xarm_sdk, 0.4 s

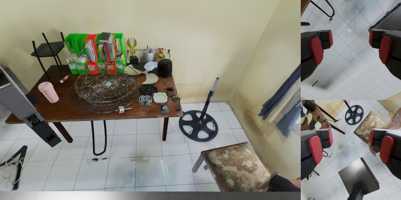R 264 -488 491, 56 4 -83, -51 -76 -39, 106. L 464 422 294, 1 -2 -100, -70 -72 1, 106. Base. Camera 133 -3 799, 72 1 -70, 0 -100 0
right.set_servo_cartesian([263.9, -487.7, 490.8, -154.8, -24.0, -44.7])
right.set_gripper_position(850)
left.set_servo_cartesian([463.9, 422.2, 293.9, 179.4, -1.2, -44.2])
left.set_gripper_position(850)
base.move(0.0, 0.0, 0.0)

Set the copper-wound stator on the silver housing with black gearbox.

right.set_servo_cartesian([276.8, -472.0, 510.0, -155.5, -18.9, -48.0])
left.set_servo_cartesian([463.9, 422.2, 293.9, 179.4, -1.2, -44.3])
